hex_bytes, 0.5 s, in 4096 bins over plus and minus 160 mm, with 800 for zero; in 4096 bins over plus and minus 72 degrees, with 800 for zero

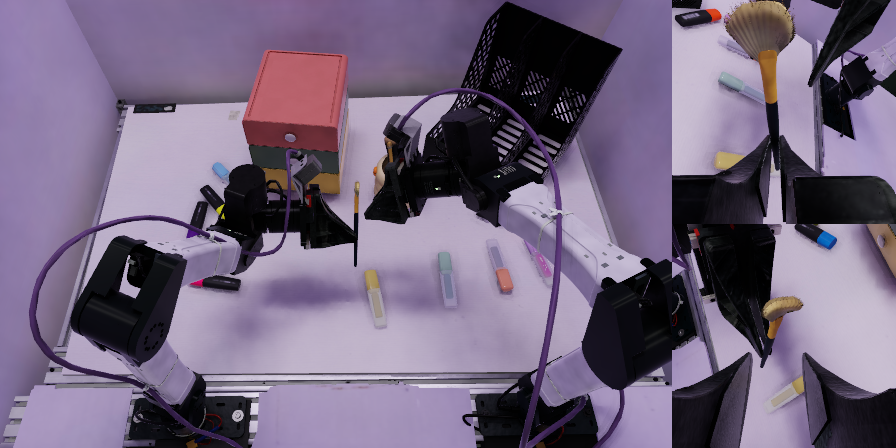R 45 718 484, -90 39 20, 36 38 85, 40. L 6 770 458, 100 7 6, 9 -56 -82, 6. Camera 942, -2 85 53, 100 3 0

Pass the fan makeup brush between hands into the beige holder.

7FE80380180C8007FF80B79A7BE8018107FB7DEFFF
